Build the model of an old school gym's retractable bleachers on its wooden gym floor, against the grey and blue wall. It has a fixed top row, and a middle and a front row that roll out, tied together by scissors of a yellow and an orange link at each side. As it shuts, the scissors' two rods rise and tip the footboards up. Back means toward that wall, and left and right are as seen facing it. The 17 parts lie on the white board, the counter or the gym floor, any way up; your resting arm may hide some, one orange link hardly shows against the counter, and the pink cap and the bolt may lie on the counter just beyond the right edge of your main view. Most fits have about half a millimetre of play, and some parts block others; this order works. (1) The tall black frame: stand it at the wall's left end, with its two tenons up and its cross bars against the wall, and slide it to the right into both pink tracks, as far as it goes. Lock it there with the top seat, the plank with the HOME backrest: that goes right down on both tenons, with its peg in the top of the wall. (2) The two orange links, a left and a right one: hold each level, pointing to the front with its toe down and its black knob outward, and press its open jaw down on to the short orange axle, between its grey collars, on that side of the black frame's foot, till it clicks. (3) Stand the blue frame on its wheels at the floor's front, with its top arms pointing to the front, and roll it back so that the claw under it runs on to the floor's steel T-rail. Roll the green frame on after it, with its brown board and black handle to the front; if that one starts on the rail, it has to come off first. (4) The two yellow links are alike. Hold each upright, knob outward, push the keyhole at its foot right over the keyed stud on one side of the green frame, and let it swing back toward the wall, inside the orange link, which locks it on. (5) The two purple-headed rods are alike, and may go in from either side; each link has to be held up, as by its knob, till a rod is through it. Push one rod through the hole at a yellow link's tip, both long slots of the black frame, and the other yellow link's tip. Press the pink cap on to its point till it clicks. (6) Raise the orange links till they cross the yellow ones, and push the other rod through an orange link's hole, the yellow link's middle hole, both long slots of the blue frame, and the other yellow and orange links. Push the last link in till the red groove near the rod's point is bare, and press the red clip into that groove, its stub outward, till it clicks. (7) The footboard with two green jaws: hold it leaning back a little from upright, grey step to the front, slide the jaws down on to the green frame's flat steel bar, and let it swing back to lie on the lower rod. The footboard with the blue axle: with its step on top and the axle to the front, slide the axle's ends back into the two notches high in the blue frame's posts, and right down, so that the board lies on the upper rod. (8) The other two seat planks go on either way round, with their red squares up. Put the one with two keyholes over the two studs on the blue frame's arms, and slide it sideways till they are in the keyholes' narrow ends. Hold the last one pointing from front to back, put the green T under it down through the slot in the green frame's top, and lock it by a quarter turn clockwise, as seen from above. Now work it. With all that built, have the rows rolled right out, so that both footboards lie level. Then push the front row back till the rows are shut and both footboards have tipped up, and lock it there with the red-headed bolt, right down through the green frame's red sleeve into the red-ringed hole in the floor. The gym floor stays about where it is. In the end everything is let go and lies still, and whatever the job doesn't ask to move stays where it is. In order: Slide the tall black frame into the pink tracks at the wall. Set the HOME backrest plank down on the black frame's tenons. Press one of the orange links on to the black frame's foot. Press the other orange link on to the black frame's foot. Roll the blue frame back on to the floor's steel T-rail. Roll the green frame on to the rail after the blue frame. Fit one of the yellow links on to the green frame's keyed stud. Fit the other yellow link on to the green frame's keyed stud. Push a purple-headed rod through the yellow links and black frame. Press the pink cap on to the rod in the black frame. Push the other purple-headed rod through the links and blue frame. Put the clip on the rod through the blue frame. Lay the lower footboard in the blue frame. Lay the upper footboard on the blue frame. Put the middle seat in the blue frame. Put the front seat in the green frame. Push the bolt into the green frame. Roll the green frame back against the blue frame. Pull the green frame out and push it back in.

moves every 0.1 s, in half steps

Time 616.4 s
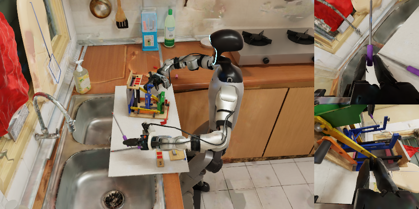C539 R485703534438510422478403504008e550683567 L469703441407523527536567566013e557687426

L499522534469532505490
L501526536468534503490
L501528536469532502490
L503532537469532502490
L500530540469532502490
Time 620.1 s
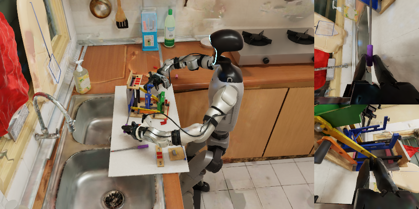C539 R485703534438510422478403504008e550683567 L465714470429539559547588499013e540687437

L503504512
L503504512
L504506515
L505506514
L503506510
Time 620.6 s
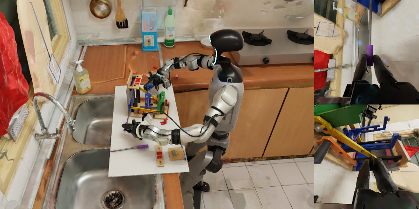C539 R485703534438510422478403504008e550683567 L465713472429538559547588499013e541688437

L504506505
L504506505
L504506505
L504506505
L503506502
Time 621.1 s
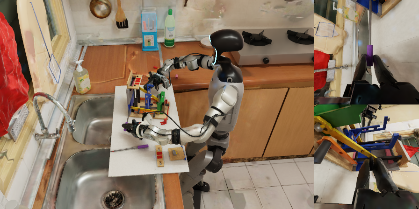C539 R485703534438510422478403504008e550683567 L465713473429538559547588499013e541688437

L503506502
L503504502
L502504501
L502504501
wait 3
L501500498
L501498496
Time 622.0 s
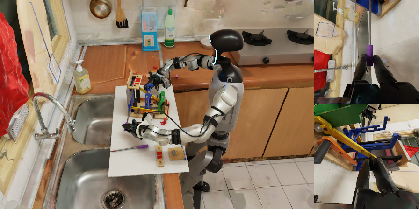C539 R485703534438510422478403504008e550683567 L465714473429538560547588499013e541688437

L499496492
L500494490500498500490
L498496486
L499498484
L498498483
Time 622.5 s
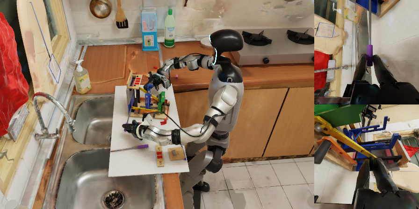C539 R485703534438510422478403504008e550683567 L465714472430538560547588498012e541688437

L499498482
L497500480
L496502482
L494498485
L493492490
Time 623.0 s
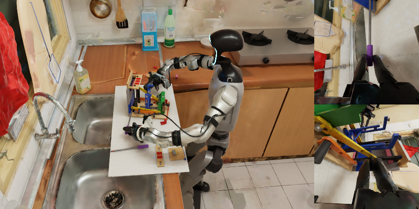C539 R485703534438510422478403504008e550683567 L466716470431541560549587497012e541688437

L492488494502496504490
L492488494502496504490
L490488493502496504490
L492488494502496504490
L492488494
L496492495
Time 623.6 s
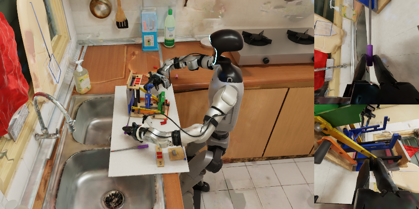C539 R485703534438510422478403504008e550683567 L465715469430540559548588497012e541687437

L497494498
L498494499
hold
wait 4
L502500501
L503500502
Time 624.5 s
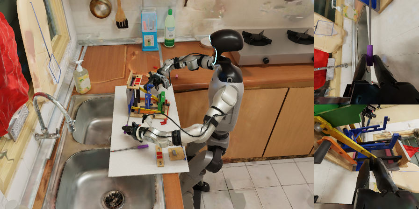C539 R485703534438510422478403504008e550683567 L465714469429539559547588498012e541687437

hold
hold
hold
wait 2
L503504500
L503504500
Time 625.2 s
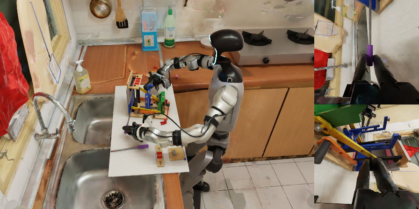C539 R485703534438510422478403504008e550683567 L466714470429539559548588498013e541688436

L503504500
L503504500
L502502501
L500502503
hold
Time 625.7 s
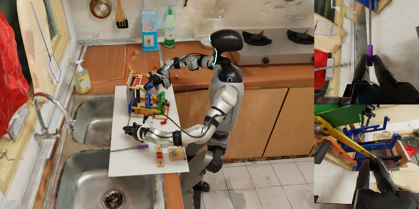C539 R485703534438510422478403504008e550683567 L466715470429539559548588498013e542688436

hold
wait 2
L501502506
L503502510
L503502512
L503502512
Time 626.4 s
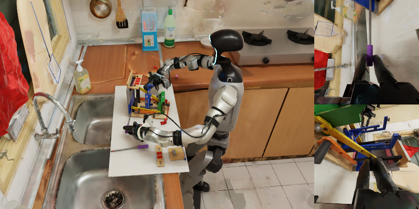C539 R485703534438510422478403504008e550683567 L466715471429539559547588498013e542688436

L502502511
L502502511
L503504512
L503504512
L503504510
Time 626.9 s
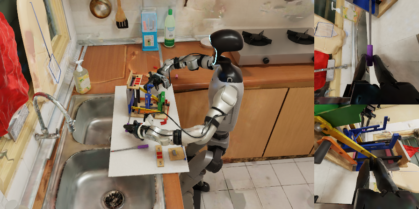C539 R485703534438510422478403504008e550683567 L466715473429539559547588498013e542689436

L501502506
L502504504
L502504504
L500502503
L500502503
